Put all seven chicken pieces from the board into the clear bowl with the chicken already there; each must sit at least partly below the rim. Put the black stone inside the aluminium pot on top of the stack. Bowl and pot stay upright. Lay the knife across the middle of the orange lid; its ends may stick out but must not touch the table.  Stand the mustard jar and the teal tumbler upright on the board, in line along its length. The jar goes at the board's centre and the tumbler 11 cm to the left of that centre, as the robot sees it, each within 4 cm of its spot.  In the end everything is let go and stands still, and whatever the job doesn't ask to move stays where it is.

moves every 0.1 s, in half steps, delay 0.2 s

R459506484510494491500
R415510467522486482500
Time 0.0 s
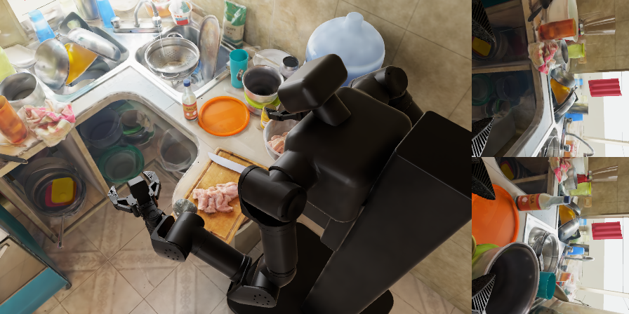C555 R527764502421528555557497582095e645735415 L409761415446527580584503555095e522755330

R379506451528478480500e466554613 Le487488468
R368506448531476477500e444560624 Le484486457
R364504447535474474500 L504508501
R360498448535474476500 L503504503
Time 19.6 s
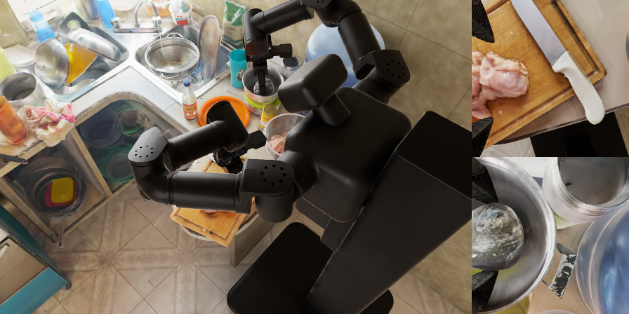C555 R528784531516599501504500400086e570670506 L497789422504600503550501414095e448693372

R497474497
R491444498
R484414502
R480402503
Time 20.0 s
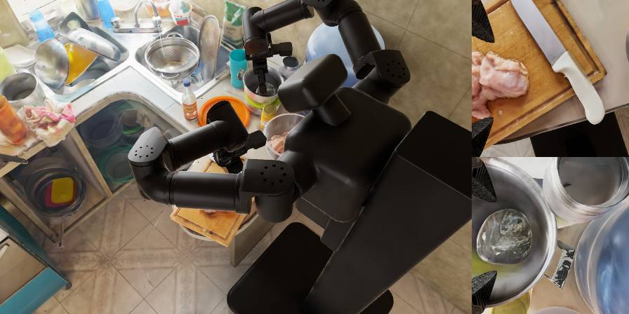C555 R528780530517599500504500400091e570668506 L497789422504600503550501414095e448693372

R479404506507510504500
R480410509514520507500
R480434511521534511500e507460488
R483456515529544515500e514462490
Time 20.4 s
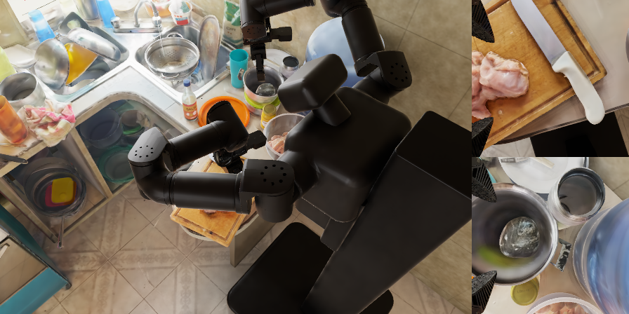C555 R525762531516599503499503400091e571658504 L497789422504600503550501414095e448693372

R492466523533550514500
R495468526533554516500
R499472527533554514500
R504478524530550513500
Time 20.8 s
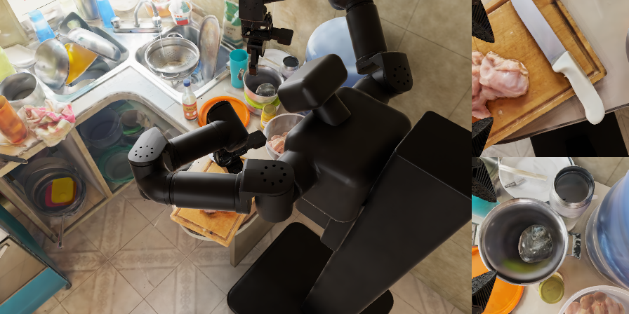C555 R521755532509598515474517405091e573652502 L497789422504600503550501414095e448693372

R497486521529546515500
R494490522527546518500
R488494526524544521500
R483500529525542522500e520514511
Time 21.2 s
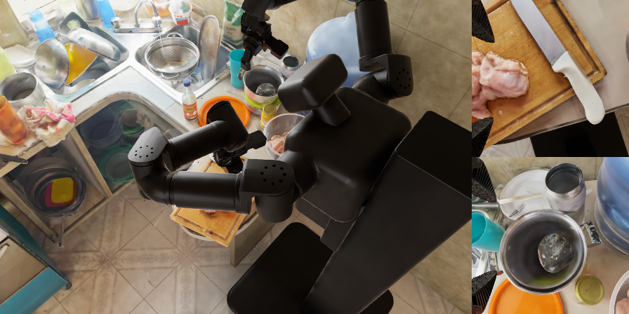C555 R519750538507593535438532428091e579645501 L497789422504600503550501414095e448693372

R476506535524542527500e510524516
R470516535520540530500
R468520544520538530500
R463524547521536532500
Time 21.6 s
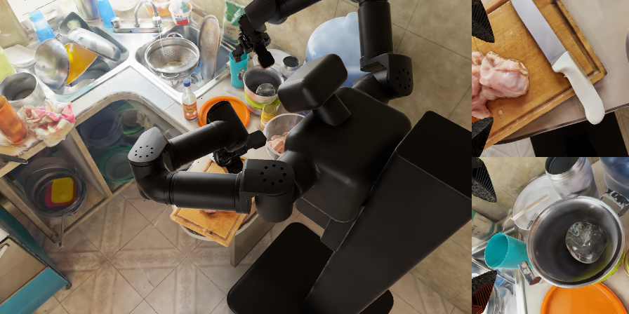C555 R513748547504585553411527463091e582648503 L497789422504600503550501414095e448693372

R464526545518530528500
R465530538515524525500
R473524532511518520500
R481522522507512513500
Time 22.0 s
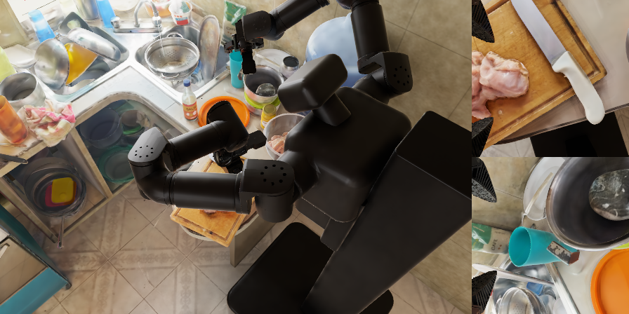C555 R505750558500576565401508491091e578654504 L497789422504600503550501414095e448693372

R490512511503506505500
R496508501
R499504498
hold
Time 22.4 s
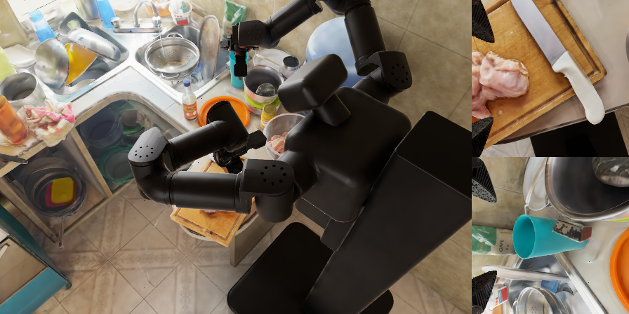C555 R502753562499573569400500498091e574659505 L497789422504600503550501414095e448694372

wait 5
L501518502500500500483
L503536503500500500483
L506550498498500501486
L506552498498500501493e507510519
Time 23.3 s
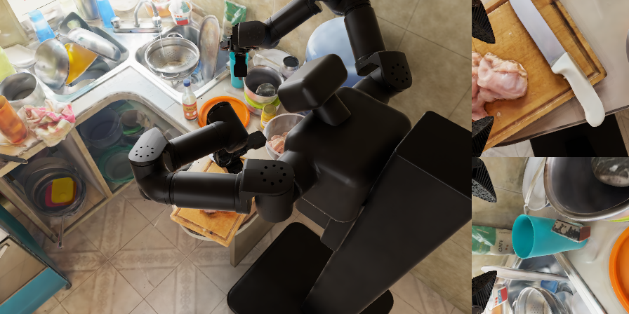C555 R502753562499573569400500498091e573659505 L497791422504600504550501414089e448694373

L505546497e505500517
L498536499
L498520499
L499508498
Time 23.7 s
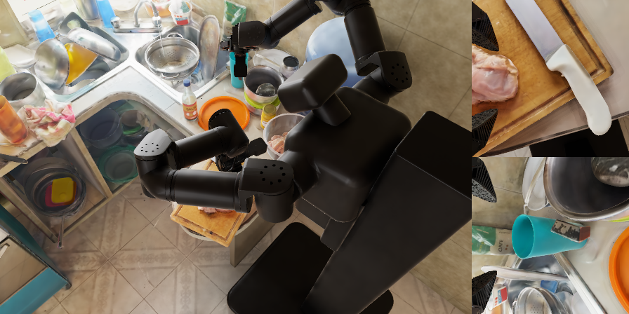C555 R502754562499573568400500498091e573659505 L498800422504600503550501414078e449697375

hold
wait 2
L498504501
L498508501
L500510500
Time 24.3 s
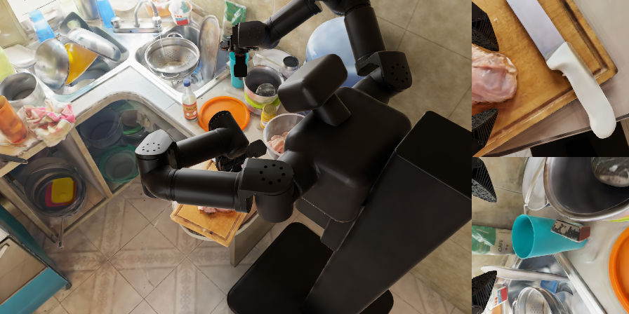C555 R502754562499573568400500498091e573659505 L498802422504600503550501414078e450698376

L502510499
L502510499e501488510
L501510498e501486510
L500500500
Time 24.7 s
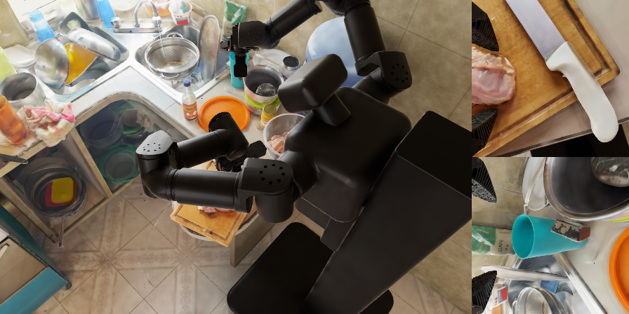C555 R502754562499573568400500498091e573659505 L497804423504600503550501414078e450698376

L500500500
hold
hold
hold
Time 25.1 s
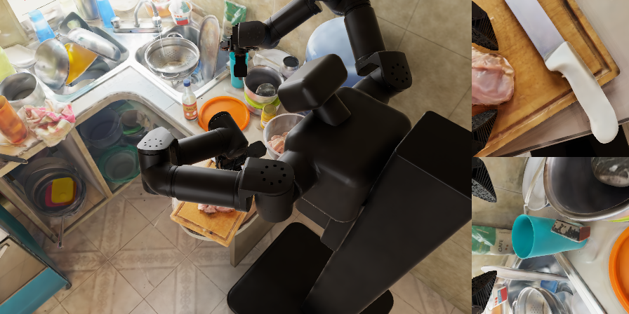C555 R502754562499573568400500498091e573659505 L498804423504600503550501414079e450696378

L500494500500500500471
L500486500500500500471
L499490502500500500475
L498496501500498500483
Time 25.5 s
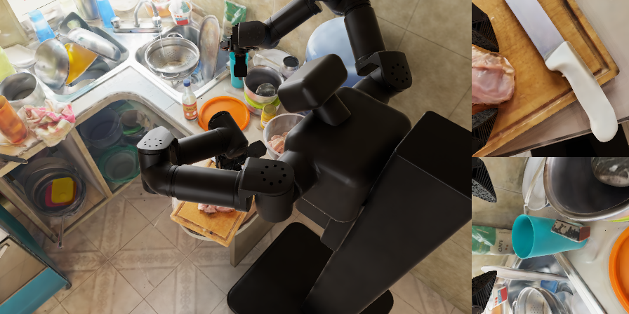C555 R502754562499573568400500498091e573659505 L498803423504600503550500413072e450696378

L498496501500498500483
L498496501500500500484
hold
L499498502
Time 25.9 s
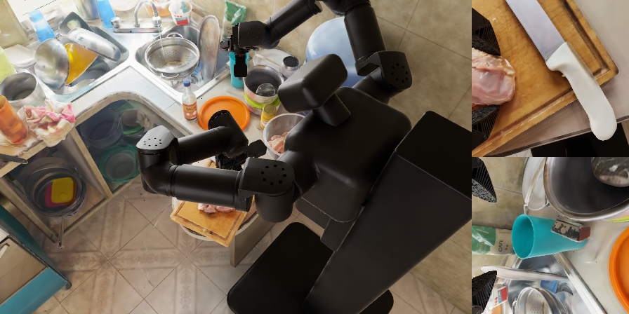C555 R502754562499573568400500498091e573659505 L498803422504600502550500414067e450695378

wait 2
L501470502
L501442502
L519416526507500494490
L538404544510500489490
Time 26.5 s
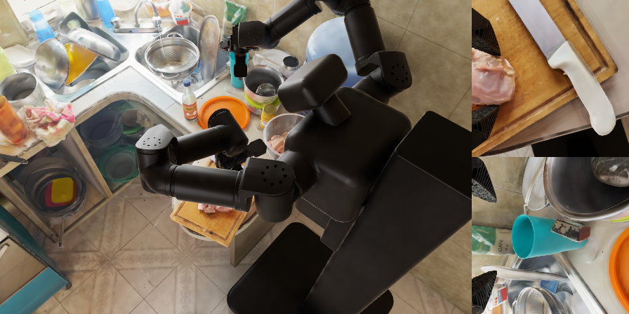C555 R502754562499573568400500498091e573659505 L498799422504600501550499414067e450693378

L569426573514500484490e508472529
L595452593517500479490e516494545
L604466597518500475490
L608470594518500473490
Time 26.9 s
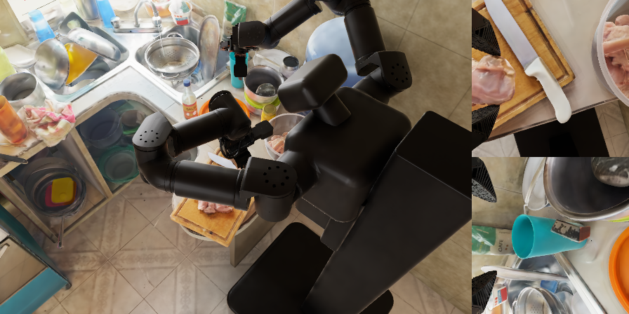C555 R502754562499573568400500498091e573659505 L508784431513599508551500414067e450688380

L612478586516498473490
L616482585516498473490
L619486582515500471490
L619490582515500471490e543570538
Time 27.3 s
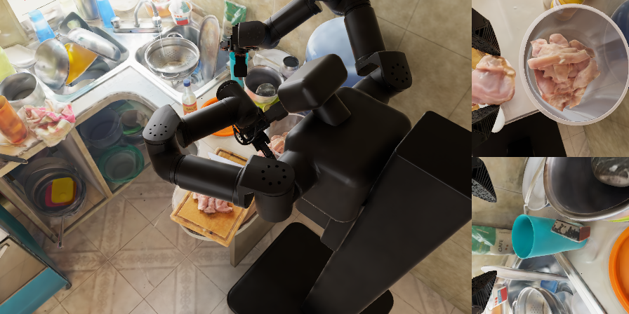C555 R502754562499573568400500498091e573659505 L530779450531593520551501414067e455694389

L616496579515500471490e548578533
L621498574515500469490
L598520557512500474490
L580542543511500479490
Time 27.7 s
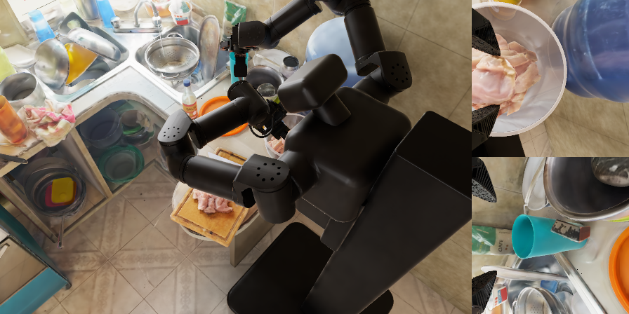C555 R502754562499573568400500498091e573659505 L554777467549582531551501414067e463706396

L551556522504500484490
L537552509503500489490e526554487
L516530504e516536490
L513512493
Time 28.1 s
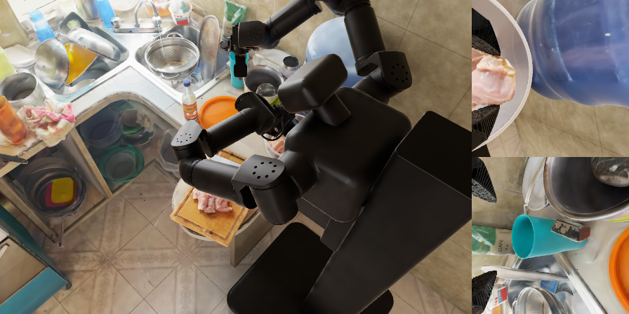C555 R502754562499573568400500498091e573659505 L568783476559571537552502414067e470716398

hold
hold
hold
L502500499500500500515
L502500499500500500515
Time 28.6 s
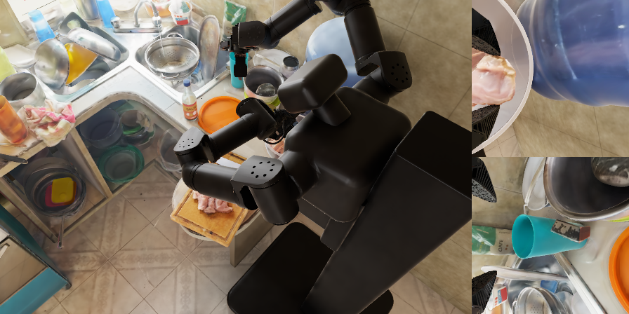C555 R502754562499573568400500498091e573659505 L569786476561570537552501414067e471720397

L494480493498500501512
L486462487498502499506
L458436476501506504500
L433428458501512510500
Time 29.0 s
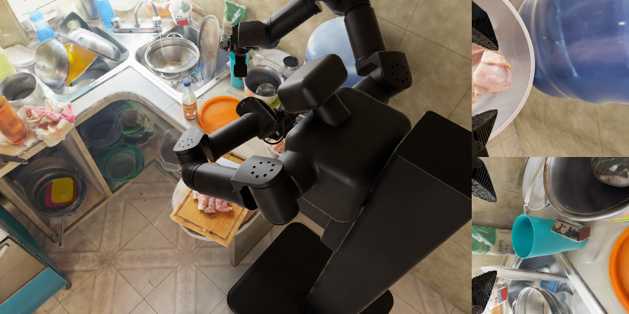C555 R502754562499573568400500498091e573659505 L569784474561571536551499414080e470719396

L416452440503522520500e442440462
L404486428503530528500e445440455
L403504416501532529500
L402510412499532529500
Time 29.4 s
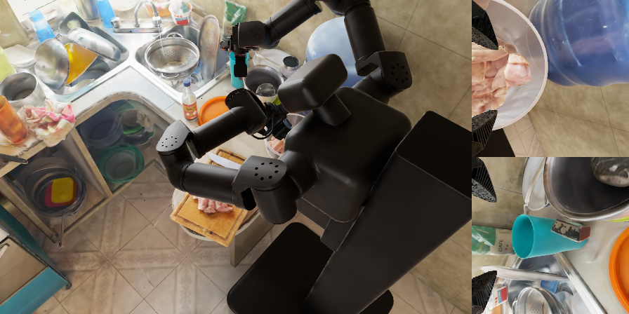C555 R502754562499573568400500498091e573659505 L555775464558577528540504408081e460708391

L400516411498534532500
L398516413498534532500
L398518411498532532500e471444437
L398520411498532530500e476452432
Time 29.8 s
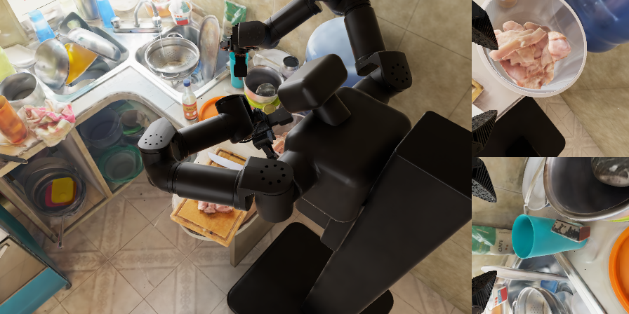C555 R502754562499573568400500498091e573659505 L536776447546588515514510402081e451694380

L404522410497532528500
L400522413498532530500
L400522411498534530500
L398522411498532530500
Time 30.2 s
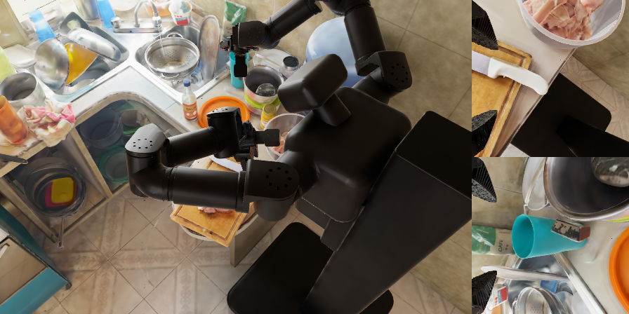C555 R502754562499573568400500498091e573659505 L518780432531595507491510401081e447684369

L408520419497528528500e496476431
L420518426496526524500e499486434
L453526448496518516500
L473530470497512511500
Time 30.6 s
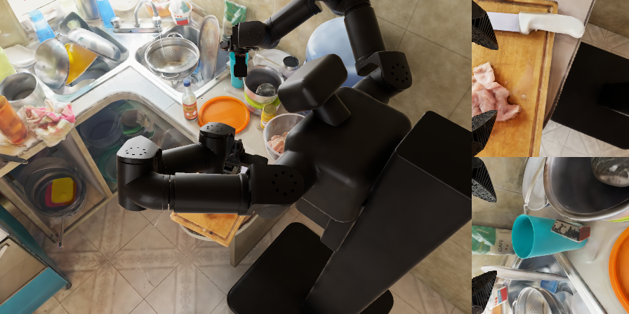C555 R502754562499573568400500498091e573659505 L497784415510600502464505407081e445676356

L492520486497506505500
L498508492
hold
hold
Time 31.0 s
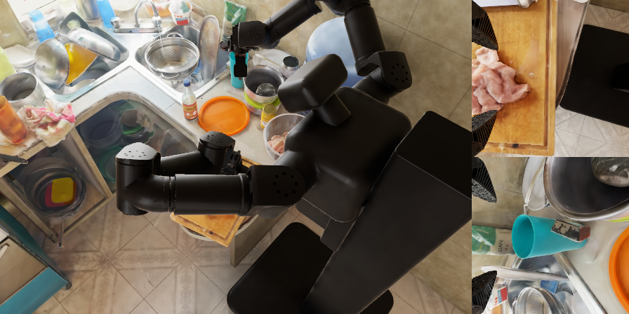C555 R502754562499573568400500498091e573659505 L491788409501600500455500411081e445675353

hold
L498518494500496500500
L496534493500494500500
L497542490
L498542492500496500500
L500538494
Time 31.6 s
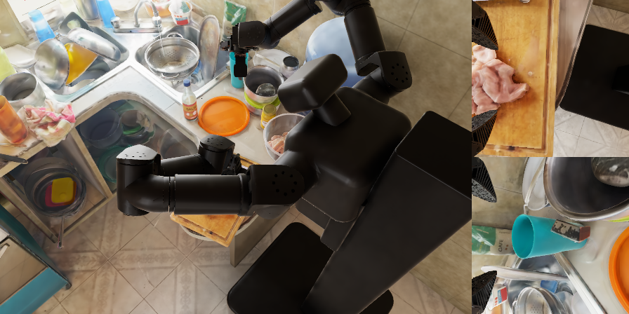C555 R502754562499573568400500498091e573659505 L490792408501600500457501410081e445677354

L502534493
L501530496
L499528496
L499516498
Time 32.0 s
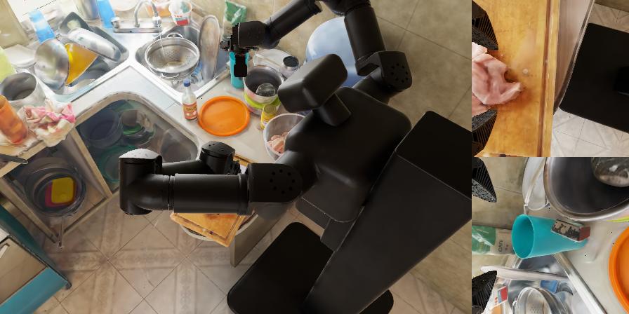C555 R502754562499573568400500498091e573659505 L490800408501600501458501409081e445681356

L499506498
hold
hold
L500500500498500501469
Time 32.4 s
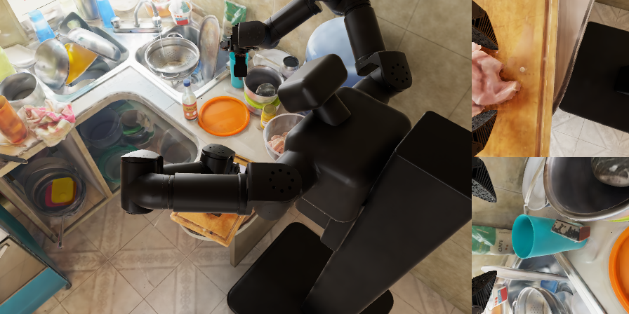C555 R502754562499573568400500498091e573659505 L490802407501600500458501409081e445683358

L500500500498500501469
L501500502500500500475
L500500500500500500486
L500500500500500500486
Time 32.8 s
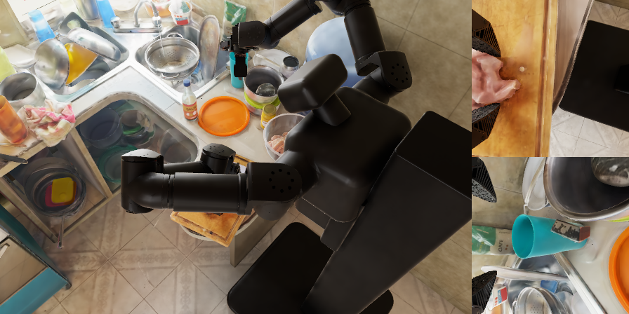C555 R502754562499573568400500498091e573659505 L490802407501600499458500409065e445683358

L500500500500500500486
L500474500
L500448500
L512420524504492493490
L521404548510482485490
L536426580517468477490
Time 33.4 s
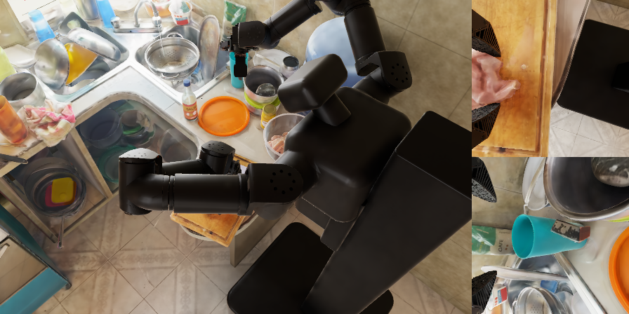C555 R502754562499573568400500498091e573659505 L491796406503600498460499408065e445680355

L548456595517458469490
L552472596516456465490e499554496
L550474596517456464490e499560498
L562476600515456463490
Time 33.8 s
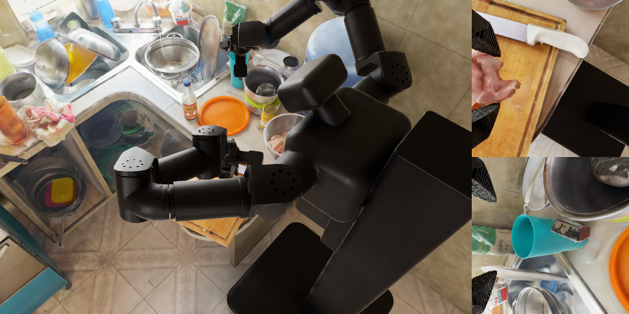C555 R502754562499573568400500498091e573659505 L499784421520597510485513402065e445681351

L566474602513456463490
L578474608513460463490
L584476608511464464490e518582551
L590480606508470467490e527590561
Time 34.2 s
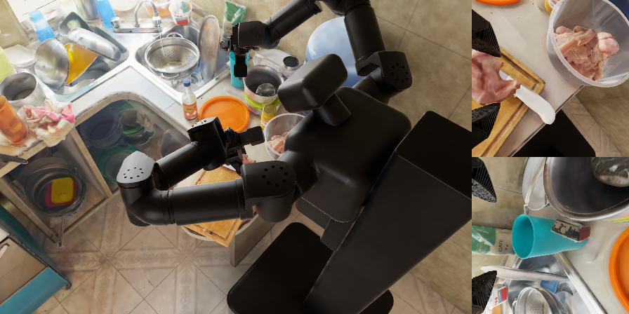C555 R502754562499573568400500498091e573659505 L512780441539587529523522405064e446693355

L597480602505474465490
L599482600503478466490
L596484599502482470490
L593492593501482471490
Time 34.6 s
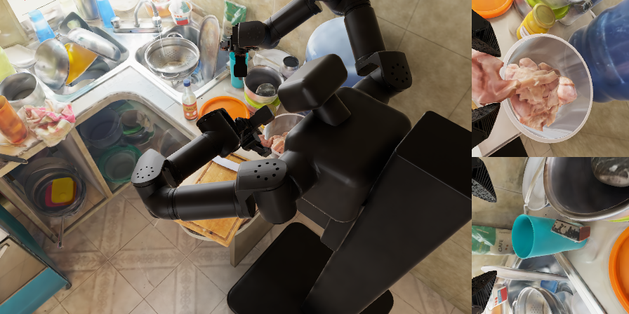C555 R502754562499573568400500498091e573659505 L528777460549577542545519413064e450707366

L593498587501484471490e569582556
L572516570500484475460e567576534
L562528556500486477460
L541534539500490484460
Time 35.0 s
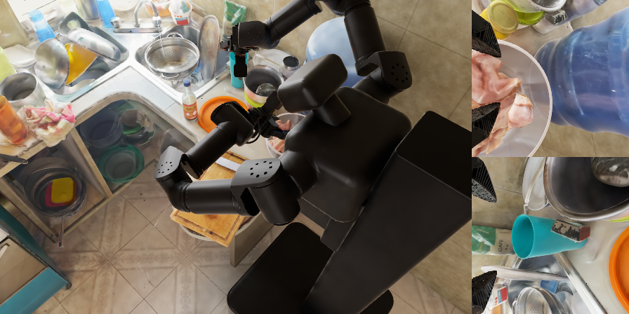C555 R502754562499573568400500498091e573659505 L548777481558565550560508421063e462723381

L530530527501492487490
L516518512500496494490
L509508502
L502496501
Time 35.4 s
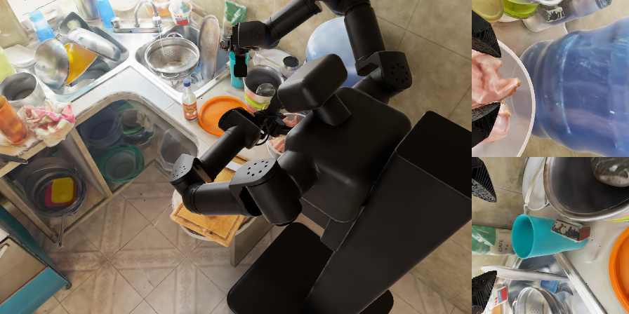C555 R502754562499573568400500498091e573659505 L555783488560558555566502425063e471731383

L502496501
L502496501
L502496499
L502496499
hold
L500496500500500500514
L500498500500500500514
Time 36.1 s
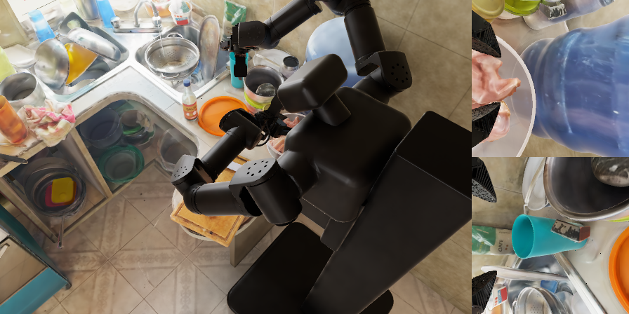C555 R502754562499573568400500498091e573659505 L556783488560558555566501425063e471732383

L492478494500500500512
L482456486500500500506
L457440464496492501500
L440438439490484503500
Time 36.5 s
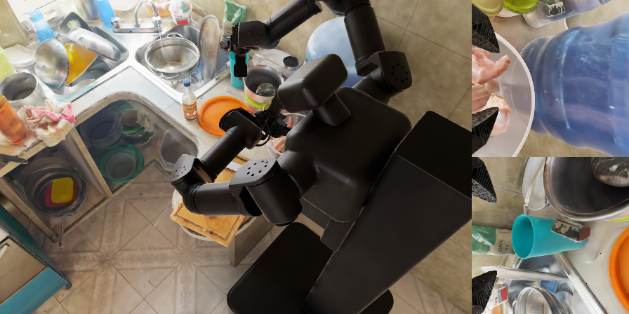C555 R502754562499573568400500498091e573659505 L556781487561558554566500425075e470731382

L434466414483474505500
L433494402475468507500
L438512390470466506500e514542428
L436510397472464505500e521544430
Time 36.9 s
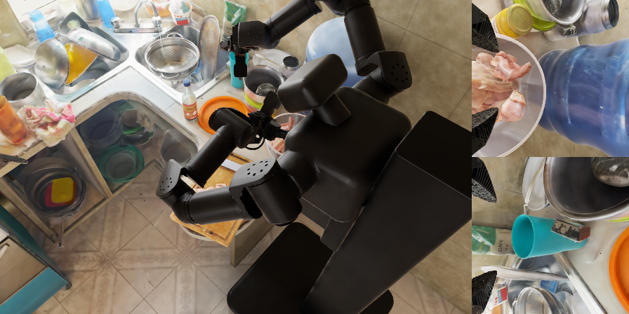C555 R502754562499573568400500498091e573659505 L544773472551566555576494436076e464729372

L436514397472462503500
L426516400472462505500
L419518404470462506500
L413520405469462506500e460452426
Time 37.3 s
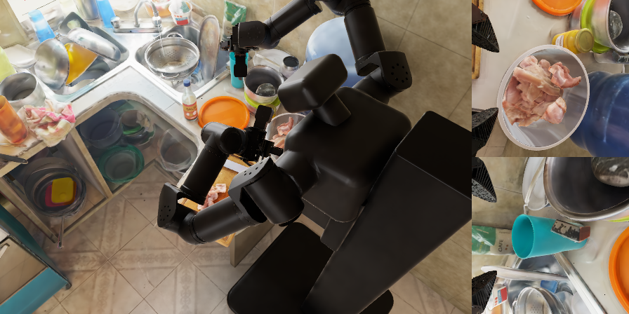C555 R502754562499573568400500498091e573659505 L531776449534580550591487460076e465734359

L408522409469464508500e460444428
L403524408469464508500
L401520415469464506500
L399520415467464509500
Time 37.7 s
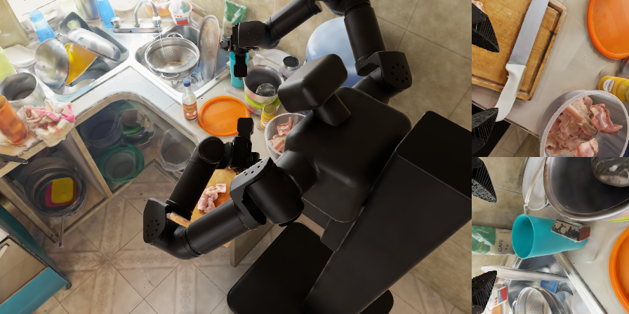C555 R502754562499573568400500498091e573659505 L513779430518591539598485490076e459726344

L394520420467462509500
L396520418469462506500
L402518427471466508500
L414516434473470507500e488450472
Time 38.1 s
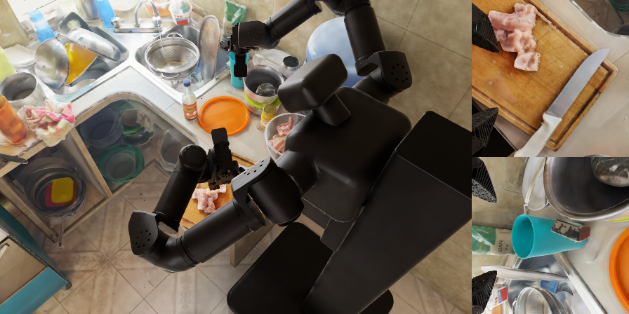C555 R502754562499573568400500498091e573659505 L493783413506598520598490520076e456717333

L447524456480478503500e491466488
L467530476486484504500
L489520489492492502500
L498508494
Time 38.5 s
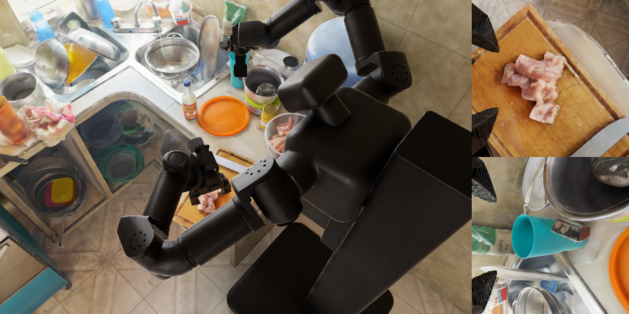C555 R502754562499573568400500498091e573659505 L479786403500600506593498538076e454709328

L501504498
L501504498
L501504496
L501504496
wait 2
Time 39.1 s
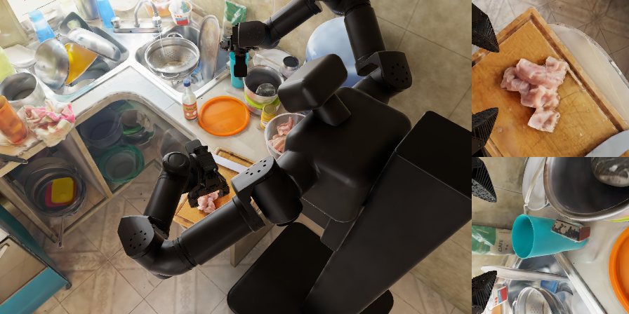C555 R502754562499573568400500498091e573659505 L477788402499600502591500541076e454710328

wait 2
L498518501500500500482
L495536503500500500482
L499544502499500498486
L500544500499500498494
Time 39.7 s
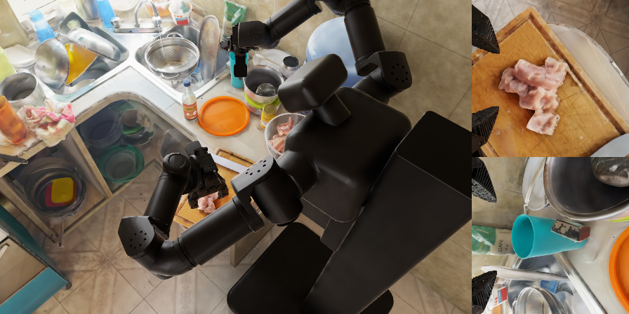C555 R502754562499573568400500498091e573659505 L477791402498600502591501541068e454711328

L500538500
L502532499e498500507
L504516501e495494505
L498502501
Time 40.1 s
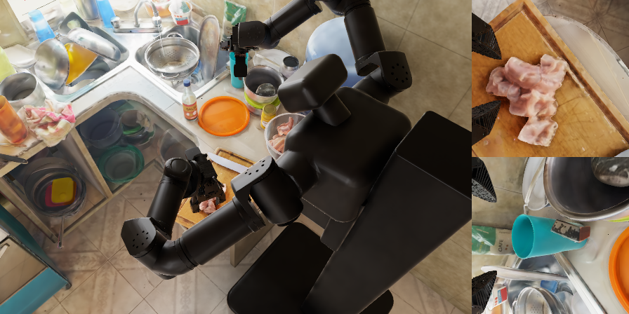C555 R502754562499573568400500498091e573659505 L476798402499600502591500541059e455713329

L496498501
hold
hold
L498498501500500500464
